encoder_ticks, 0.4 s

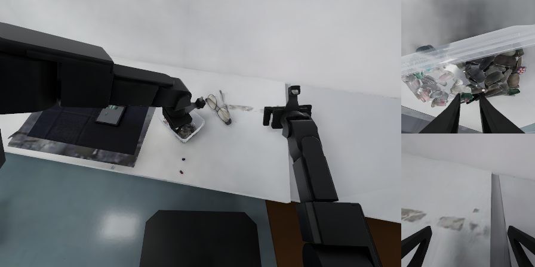R joints -5 8 0 -86 0 0 36, 601 -266 60, 82 -8 -56, -1 -99 14, 99. L joints 66 -19 -113 71 78 3 -65, 535 112 22, -11 14 -98, -85 -53 2, 25. Torso joints 40. Base. Camera 217 25 580, 47 -1 -88, 2 -100 2
1992,2140,2051,1067,2045,2048,2453,99,2804,1834,766,2860,2938,2077,1305,25,40,0,0,2048

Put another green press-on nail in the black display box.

1992,2140,2051,1067,2045,2048,2453,99,2805,1834,766,2852,2938,2072,1305,26,40,0,0,2048
